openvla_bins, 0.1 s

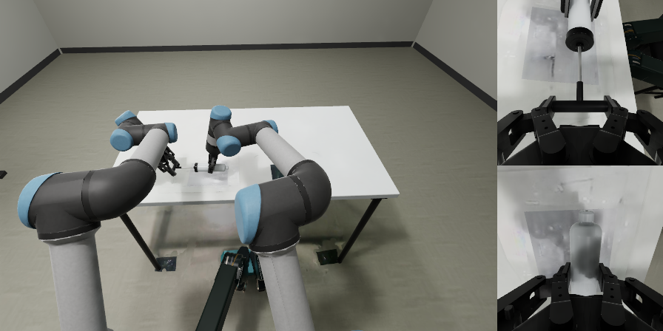R -167 5 1104, -23 68 69, 2 72 -70, 35. L -329 14 1107, 54 69 49, 2 57 -82, 63. Camera 865, 0 -70 -72

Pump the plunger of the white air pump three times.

128 128 128 128 128 128 0 136 128 128 128 128 128 68
